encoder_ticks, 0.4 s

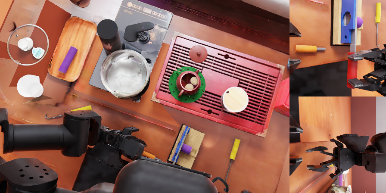R joints 16 -49 64 -85 -6 -43 10, 81 -50 95, 20 95 -24, 98 -20 0, 42. L joints -20 55 -87 -116 5 21 -25, 145 52 45, -13 -63 -77, -98 21 0, 41. Camera 156 37 1252, 15 3 -99, 21 -98 0
2233,1493,2774,1078,1983,1563,2163,42,1821,2676,1062,727,2109,2286,1758,41

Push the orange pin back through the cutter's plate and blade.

2233,1493,2774,1078,1983,1563,2163,42,1821,2654,1055,745,2105,2291,1760,42
